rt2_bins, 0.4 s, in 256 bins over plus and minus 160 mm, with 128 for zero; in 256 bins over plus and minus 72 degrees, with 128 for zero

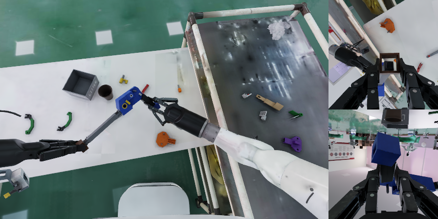R 376 29 201, 52 82 -25, -85 52 -7, 23. L 197 253 243, 15 -81 -57, 42 58 -70, 31. Camera 138 0 809, 32 -6 -95, -2 -100 5

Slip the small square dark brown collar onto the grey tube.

0 128 128 128 128 128 128 255 134 122 129 128 128 128 255
